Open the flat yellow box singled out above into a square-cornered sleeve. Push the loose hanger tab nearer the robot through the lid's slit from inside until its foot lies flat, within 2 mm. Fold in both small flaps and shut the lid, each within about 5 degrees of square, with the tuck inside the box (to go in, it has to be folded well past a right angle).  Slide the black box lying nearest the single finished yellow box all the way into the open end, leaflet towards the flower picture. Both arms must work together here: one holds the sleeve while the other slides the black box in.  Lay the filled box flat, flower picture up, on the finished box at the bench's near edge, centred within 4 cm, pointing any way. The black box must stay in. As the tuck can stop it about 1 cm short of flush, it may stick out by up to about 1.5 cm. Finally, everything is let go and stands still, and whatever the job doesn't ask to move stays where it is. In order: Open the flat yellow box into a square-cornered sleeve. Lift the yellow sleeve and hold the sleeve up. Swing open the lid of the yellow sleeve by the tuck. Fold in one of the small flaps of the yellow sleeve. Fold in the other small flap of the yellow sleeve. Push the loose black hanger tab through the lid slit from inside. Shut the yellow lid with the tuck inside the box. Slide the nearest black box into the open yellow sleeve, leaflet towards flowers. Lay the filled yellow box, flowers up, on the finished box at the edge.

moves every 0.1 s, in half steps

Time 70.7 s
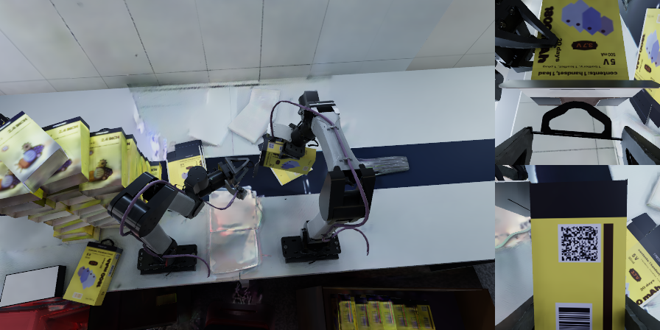C563 R529694363457590506520503598044 L501698354586505550495600499061

L524508511497494505500
L514508513497494505500
L509506514497494504500
L509504514498494502500
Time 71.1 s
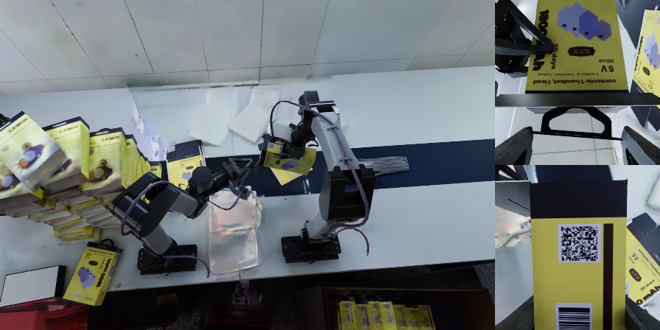C563 R529694363457590506520503598044 L504699354585507551493600498061

L512502511
L514502509
L510498510
L510496510
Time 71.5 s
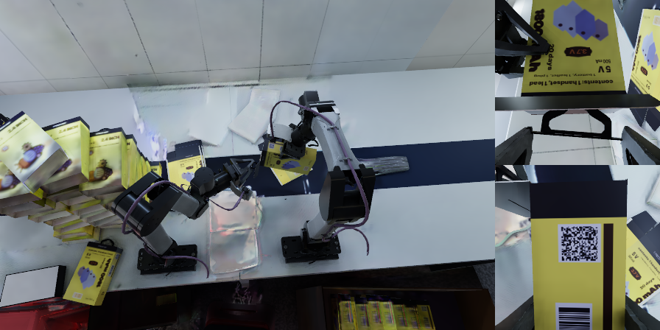C563 R530695363458591506520503598044 L505700354585508553492600497061

L510496512
L510496512
L511496515
R496500499 L511494515
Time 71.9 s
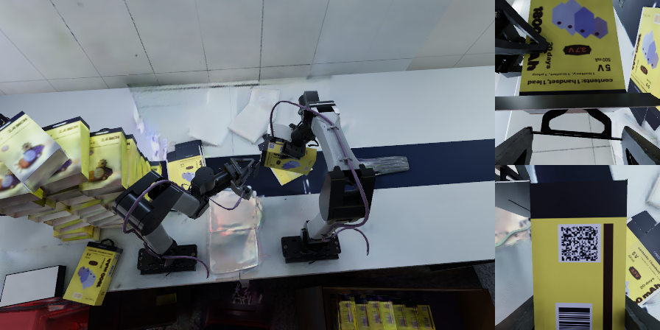C563 R530695363458591506520502598044 L505701355584508553492600497061

R496498499 L511494515
R496500499 L511494515
R496498499 L510494512
R496498499 L510494510
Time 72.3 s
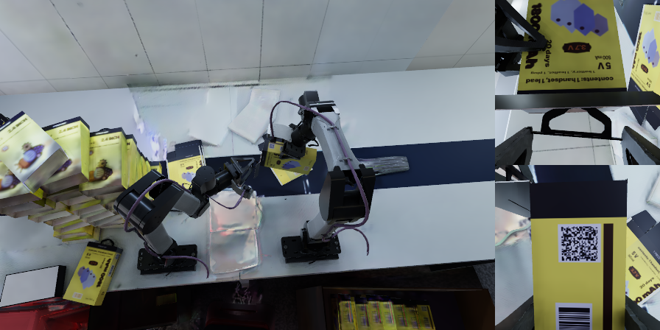C563 R530695363459591506520502598044 L505701355584508554492600497061

R496498499 L511492508
R496498499 L511492508
R496498499 L511492508
R496498499 L509494506
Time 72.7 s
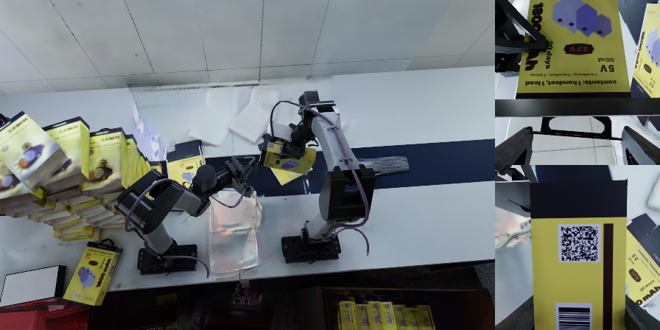C563 R529694363457590507520502598044 L506700356584507553493600498061

L504498503
R505504497 L500504502
R505504497 L497504504
R505504497 L497504504
R505504497 L497504504
R505504497 L498504502
R505504497 L498504502
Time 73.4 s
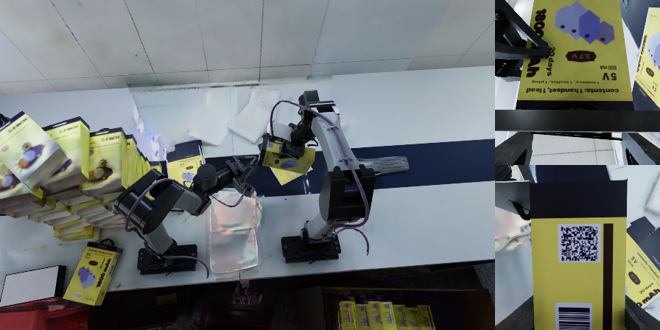C563 R529694363456590507520502598044 L507699356585507552493600498061

R505504497 L498504502
R505504497 L498502502
R504504499
R504504499
